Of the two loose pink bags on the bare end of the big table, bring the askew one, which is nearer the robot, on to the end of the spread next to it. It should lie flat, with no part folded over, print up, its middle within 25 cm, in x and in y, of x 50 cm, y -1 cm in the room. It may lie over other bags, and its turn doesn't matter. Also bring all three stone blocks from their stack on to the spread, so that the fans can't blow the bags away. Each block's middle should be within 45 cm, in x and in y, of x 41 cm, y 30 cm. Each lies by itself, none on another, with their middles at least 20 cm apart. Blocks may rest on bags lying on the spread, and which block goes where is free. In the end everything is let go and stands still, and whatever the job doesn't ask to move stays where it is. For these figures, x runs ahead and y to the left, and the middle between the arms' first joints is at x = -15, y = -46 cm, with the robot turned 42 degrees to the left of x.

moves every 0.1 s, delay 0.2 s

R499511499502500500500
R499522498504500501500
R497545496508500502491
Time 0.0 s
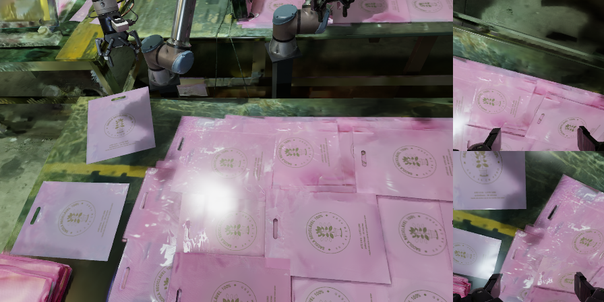C555 R386685476510588453598501521087 L577687515509589455598500519087

R496566494511500502491
R494588492515501503482
R493604490518501503482
R493615490520501504479
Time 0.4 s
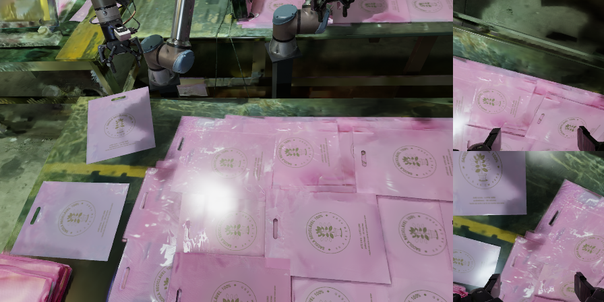C555 R386696475508591459598500521082 L577687515509589455598500519087

R493621489521501504483
R493624490522501505480
R493626490522501505484
R493626491523501505479
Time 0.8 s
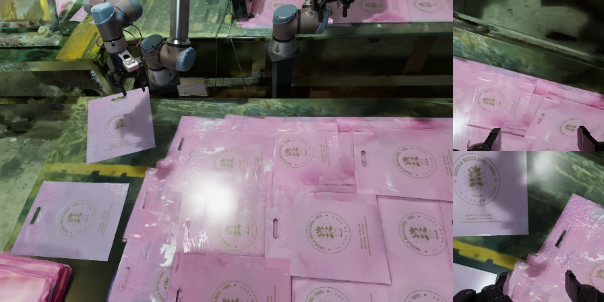C555 R384724472505597475598500520065 L577687515509589455598500519087

R493626491524501505482
R495618493518500504487
R496611495513500503490
R498595498507500502500
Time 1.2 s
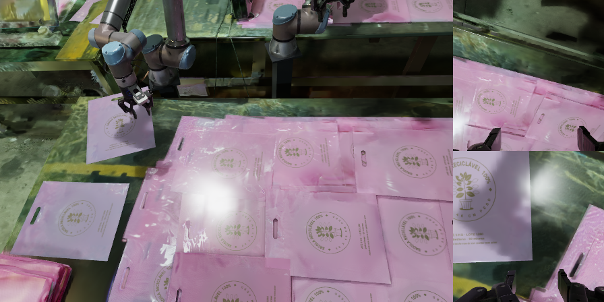C555 R382754469501600494598500519048 L577687515509589455598500519087

R499581500504500501500
R500561501
R500545501
R500529501
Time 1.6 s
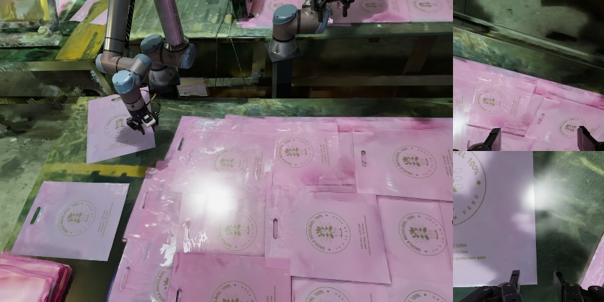C555 R381776468500600500598500519044 L577687515509589455598500519087

R500517500
R500509500
R500505500
R500503500
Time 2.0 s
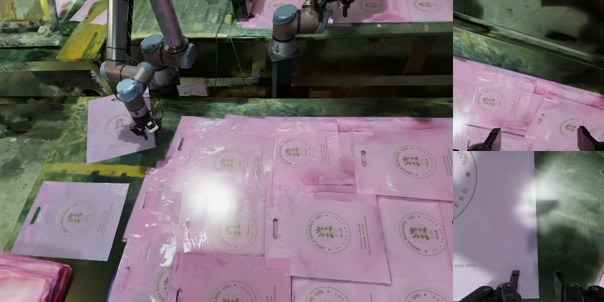C555 R381783469500600500598500519044 L577687515509589455598500519087

hold
hold
hold
hold
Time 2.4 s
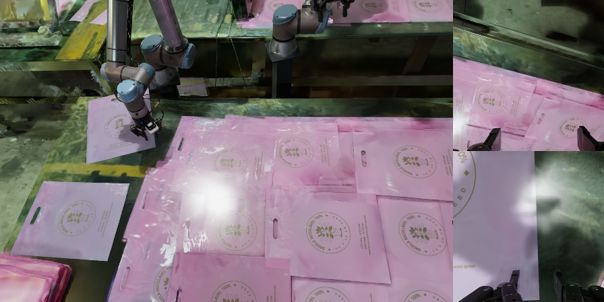C555 R381783468500600500598500519044 L577687515509589455598500519087

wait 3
R499501500
R499502500
R498503500
R498503500
R497503500
R498504500
R498504500
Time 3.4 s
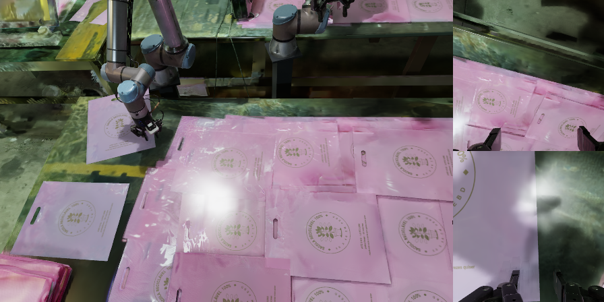C555 R381784469500600500598500519044 L577687515509589455598500519087

R499504500
R499504500
R499504500
R499503500
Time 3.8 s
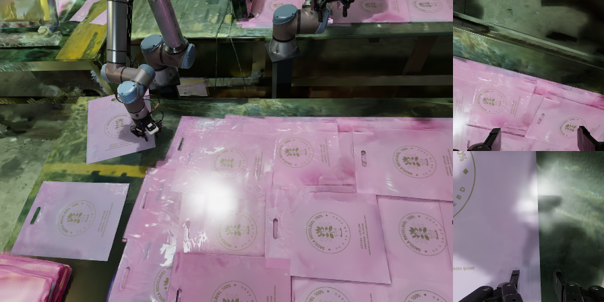C555 R381785469500600500598500519044 L577687515509589455598500519087

R500503500
R500504500
R500503500
R500504500
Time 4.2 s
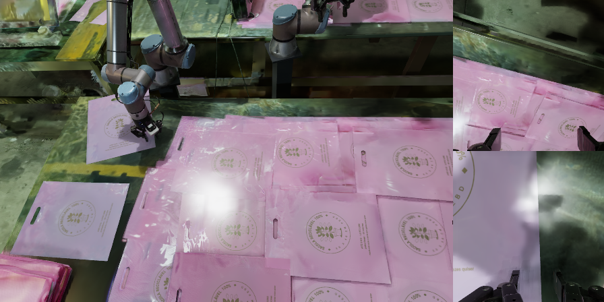C555 R381786469500600500598500519044 L577687515509589455598500519087

R500504500
R500504499
R500504499
R500504500
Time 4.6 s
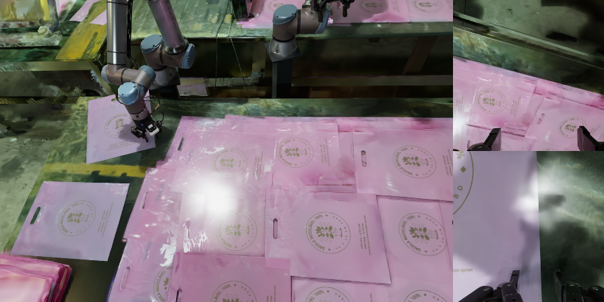C555 R381787469500600500598500519044 L577687515509589455598500519087

R500503500
R500503500
R500503500
R500503500
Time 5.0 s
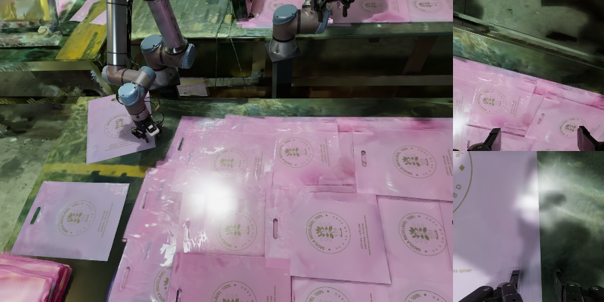C555 R381787468500600500598500519044 L577687515509589455598500519087

R500504500
R500504500
R500504500
R500504500
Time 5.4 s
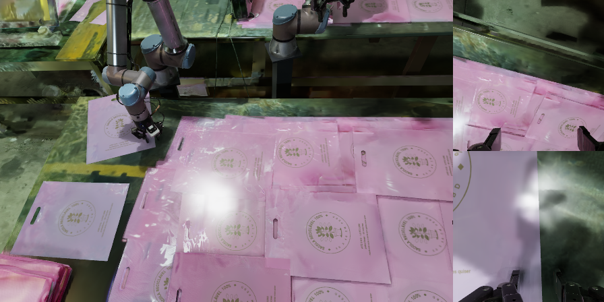C555 R381788468500600500598500519044 L577687515509589455598500519087

R500500500
hold
hold
R500498501
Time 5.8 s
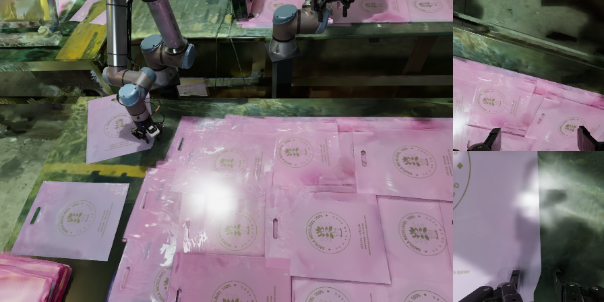C555 R380788468500600500598500519044 L577687515509589455598500519087

R500497501
R500496500
R500495499
R500495498
R499495498
R499496498
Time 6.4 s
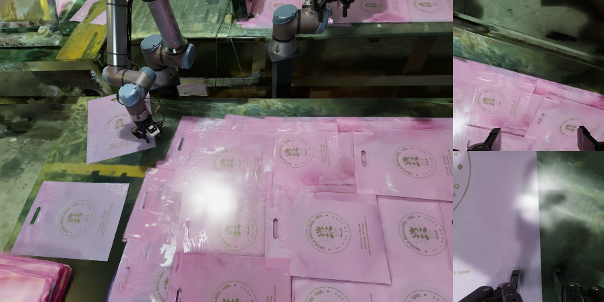C555 R381788469500600501598500519044 L577687515509589455598500519087

R500497498
R500498498
R500498498
R500498499
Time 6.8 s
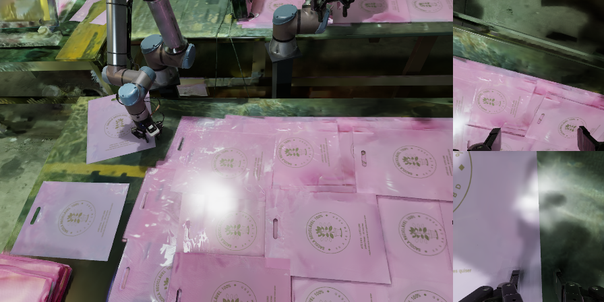C555 R381787468500600500598500519044 L577687515509589455598500519087

R500499499
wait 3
R500501500500500500460
R500502500500500500460
R500502500500500500460
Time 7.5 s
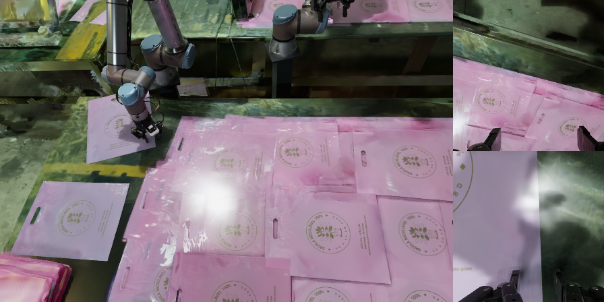C555 R381787468500600500598500519044 L577687515509589455598500519087

hold
R500501501500500500465
R500501501500500500479
R505491499500500500492
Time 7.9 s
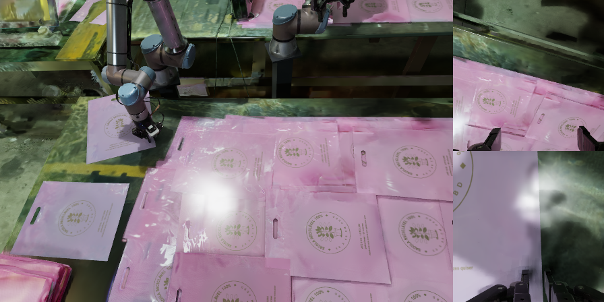C555 R380787468500600500598500519008 L577687515509589455598500519087

R510481497500500500492
R521462492500500500492
R530445486
R544435480500501500492
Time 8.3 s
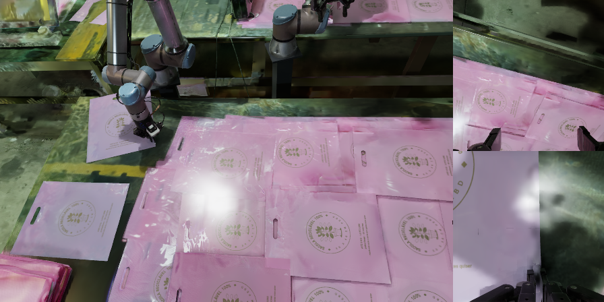C555 R382785468500600500598500519008 L577687515509589455598500519087

R556431476500502500492
R572437470499507500492
R584446465499512500492
R593460459499515500492
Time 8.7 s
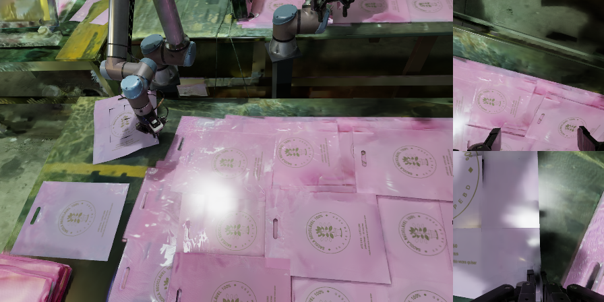C555 R393771463500600500598500518008 L577687515509589455598500519087

R599472454499516500492
R600485448499515500492
R600495443499512500492
R598504437500510500492
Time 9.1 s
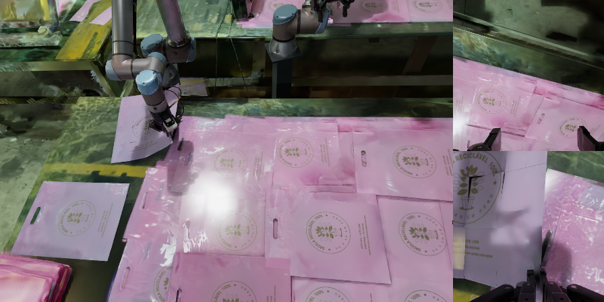C555 R415761452500600500600500506008 L577687515509589455598500519087

R596510433500508500492
R594515431500506500492
R593517429500505500492
R592518429500505500492
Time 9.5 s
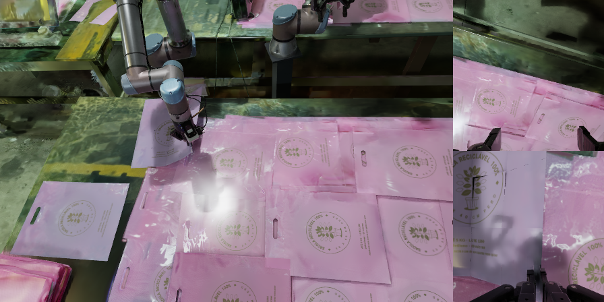C555 R438763437500600499600500498008 L577687515509589455598500519087

R592519428500504500492
R591519428500505500492
R591519428500504500492
R590519429500504500492
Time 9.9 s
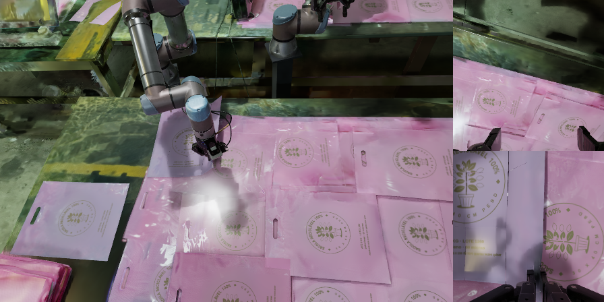C555 R459767419500600499600500494008 L577687515509589455598500519087

R588519431500504500492
R580520438500504500492
R572521444500504500492
R557527456500503500492
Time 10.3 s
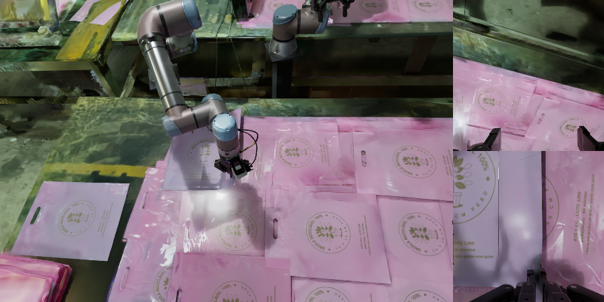C555 R480772402499600499600500491008 L577687515509589455598500519087

R545532466
R531532477
R521530485
R512522491
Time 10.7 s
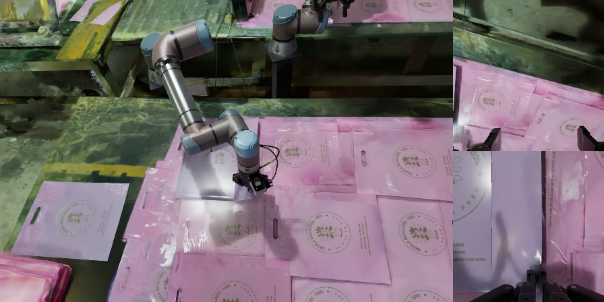C555 R494779391499600499599500488008 L577687515509589455598500519087

R507514495
R503507497
R502502498
hold
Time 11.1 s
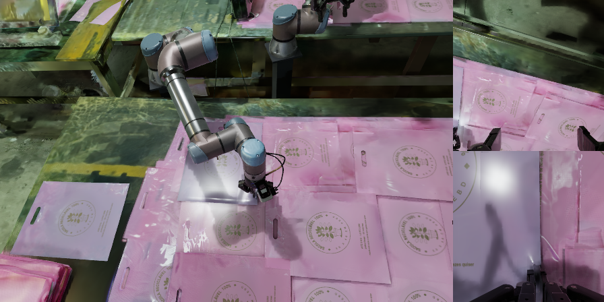C555 R496784389499600500599501488008 L577687515509589455598500519087

hold
hold
hold
hold
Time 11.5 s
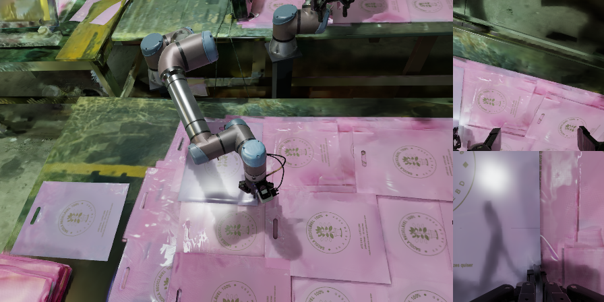C555 R497784389499600499599500488008 L577687515509589455598500519087

hold
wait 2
R500500500500500500535 L505503508501499500500
R500500500500500500535 L510506516501498501500
R500500500500500500535 L522513533503495501500
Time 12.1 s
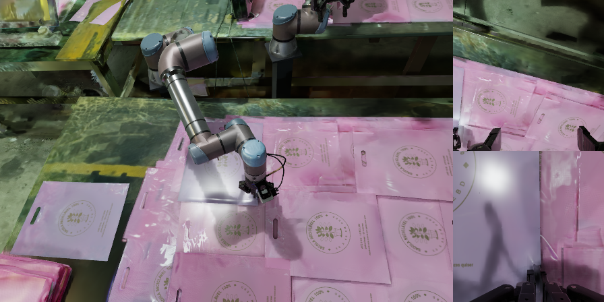C555 R497784389499600499599500488008 L577687515509589455598500519087

R500500500500500500535 L532519547504493502500
R498489501500500500529 L543526564506490502500
R497478502500500500515 L551531576507488502500
R489457507 L556535585507487503500
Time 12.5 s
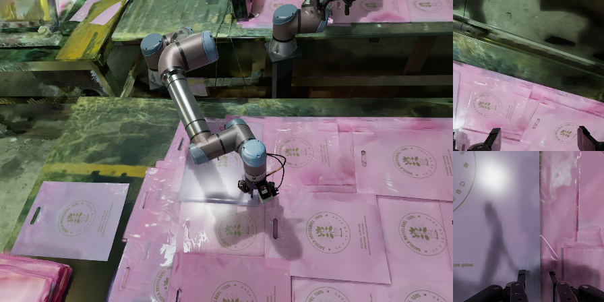C555 R497784389499600499599501488042 L583690523510590458597500524087

R482436511 L559537591508486503500
R465427522 L561538593508485503500
R450425533 L561538595508485503500
R434432545 L559538597508484504500
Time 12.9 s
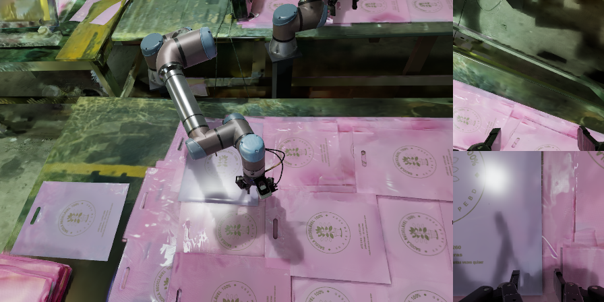C555 R494774391499600500599501488043 L597699543512593465594500534087

R423441553 L557538599509484504500
R416449559 L551539601508484504500
R412454562 L545539604508485504500
R410457564 L536539607507486505500
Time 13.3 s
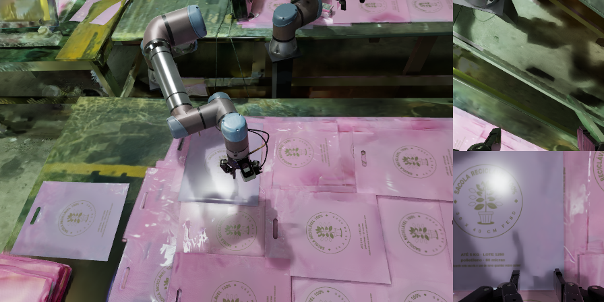C555 R478758401499600500599501488043 L612708566514595473589500546087

R409458565 L528539610507486505500
R409459565 L518539612506487505500
R409460565 L510539613506486505500
R409460565 L500539614506486506500
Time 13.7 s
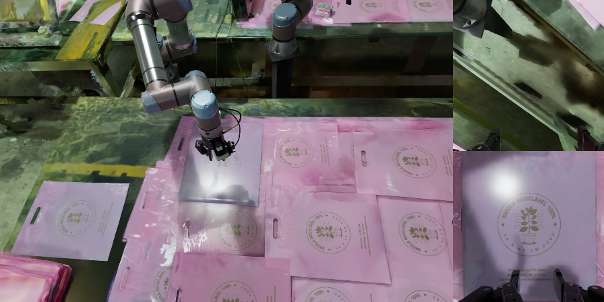C555 R457747417499600500599501488043 L621717591513597481582500557087

R409461565 L492539614506485507500
R409461565 L486539613506485507500
R409461565 L481539613506485507500
R412462563 L479539612506485507500
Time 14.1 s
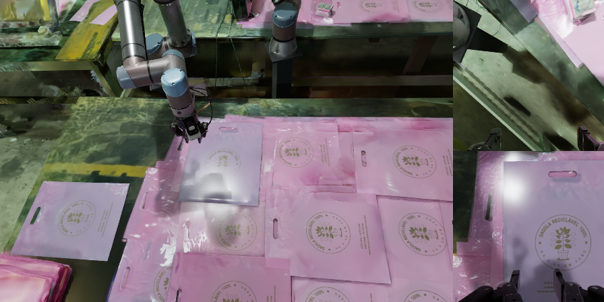C555 R435738432500600499599500488043 L622726619510599488575500566087

R415463562 L477539612506485507500
R425468555 L477538612506485507500
R434472549 L476538612505485507500
R448478538 L477539604505485507500
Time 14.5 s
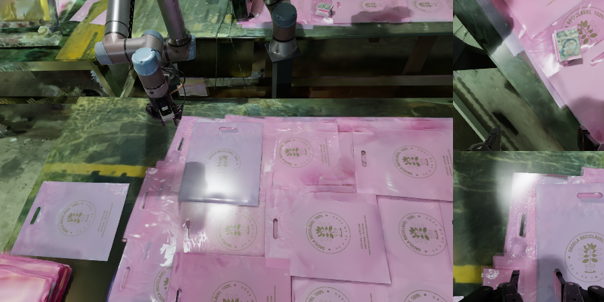C555 R414728447500600499599500488043 L618735645506600494566501575087

R460483530 L480539597505486506500
R474489520 L484543576504489505500
R484493512 L488546557503493503500
R491497507 L492542537502496502500
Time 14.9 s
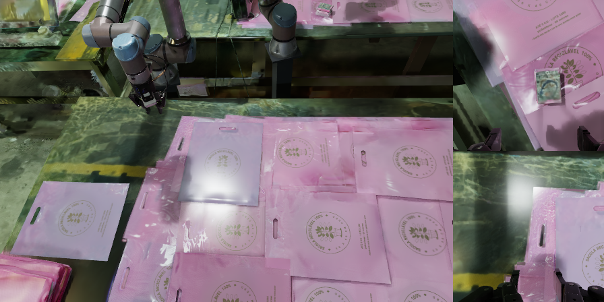C555 R402723455500600499599500488043 L613745670501600498556501583087

R495498504 L494538521
R498499502 L496527511
R499500501 L498517505
R499500501 L499510503
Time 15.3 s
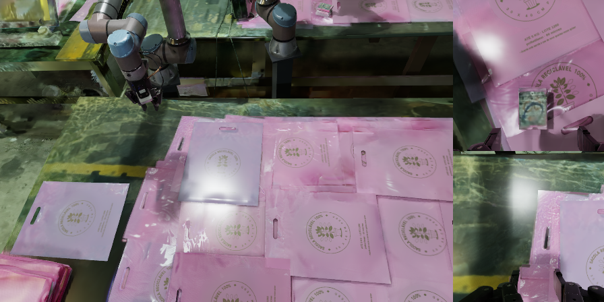C555 R400723457500600499599500488043 L611754678499600500554500584087

L499505501
L499503501
hold
hold
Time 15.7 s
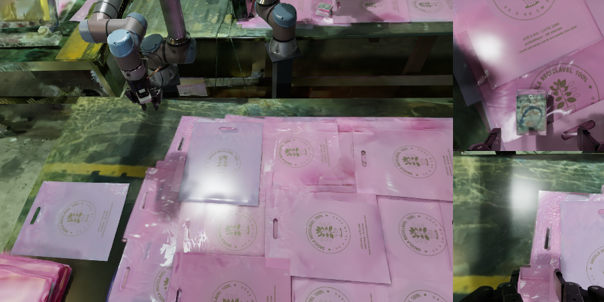C555 R400722457500600499599500488043 L611756679499600500554500584087

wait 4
L499509499
L498519498
L497534496500501500500
L496547495500502500500
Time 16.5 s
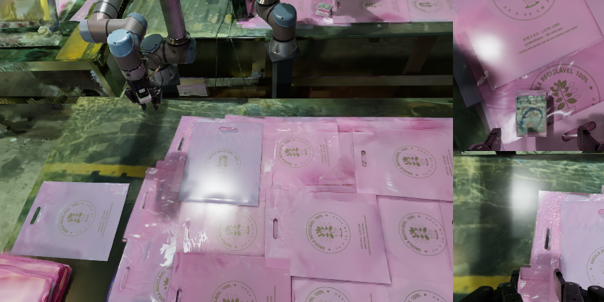C555 R400722457500600499599500488043 L611758679499600500554500584087

L496551495
L497551495
L498544497
L499537498
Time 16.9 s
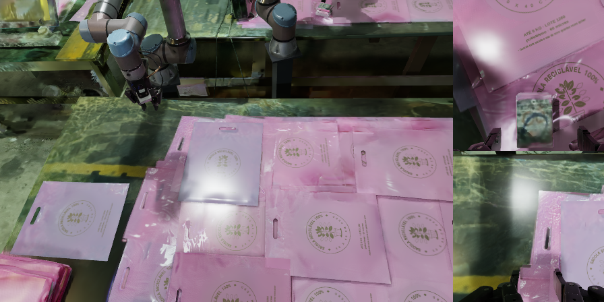C555 R400722457500600499599500488043 L610768678499600500554500584087

L499525498
L500516499
L500508499
L500504499
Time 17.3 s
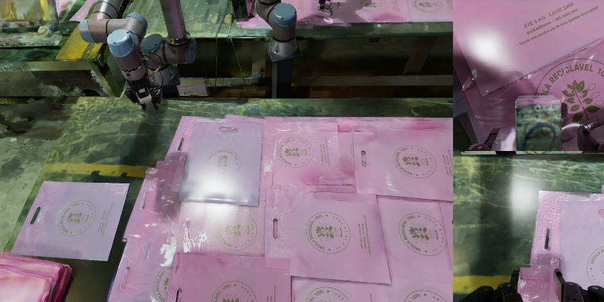C555 R400723457500600499599500488043 L609777678499600500555500584087

L500502499500501500460
L500501500500501500460
L501500500500501500460
hold
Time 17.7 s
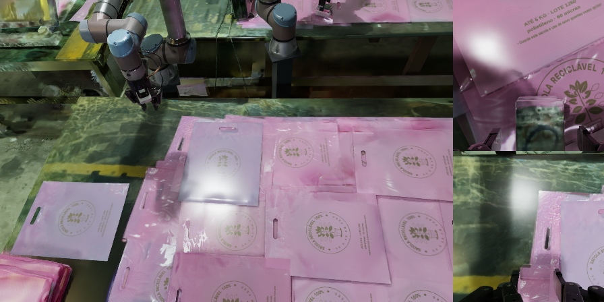C555 R400723457500600499599500488043 L609778678499600500555500583087

L501500500500500500460
L501499500500500499460
L500499500500500499460
L500499500500500499460
